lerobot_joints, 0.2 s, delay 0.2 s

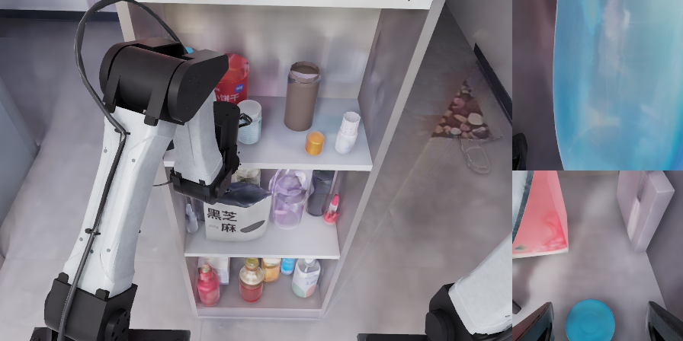R joints 13 89 92 -39 16 12, 447 -167 28, 82 -10 -56, -12 -99 -1, 60. L joints -21 137 48 76 -47 -8, 474 168 -278, 88 45 -15, 45 -89 -3, 95. Camera -156 36 283, 65 -1 -76, 1 -100 2
{"right_j1.pos": 12.7, "right_j2.pos": 88.9, "right_j3.pos": 92.2, "right_j4.pos": -38.9, "right_j5.pos": 16.0, "right_j6.pos": 12.0, "right_grip.pos": 61, "left_j1.pos": -21.3, "left_j2.pos": 137.1, "left_j3.pos": 48.1, "left_j4.pos": 75.8, "left_j5.pos": -47.3, "left_j6.pos": -8.0, "left_grip.pos": 96}

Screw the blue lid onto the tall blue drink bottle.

{"right_j1.pos": 12.9, "right_j2.pos": 89.6, "right_j3.pos": 90.6, "right_j4.pos": -38.4, "right_j5.pos": 14.7, "right_j6.pos": 10.7, "right_grip.pos": 60, "left_j1.pos": -21.4, "left_j2.pos": 137.0, "left_j3.pos": 50.0, "left_j4.pos": 74.2, "left_j5.pos": -45.2, "left_j6.pos": -8.3, "left_grip.pos": 55}
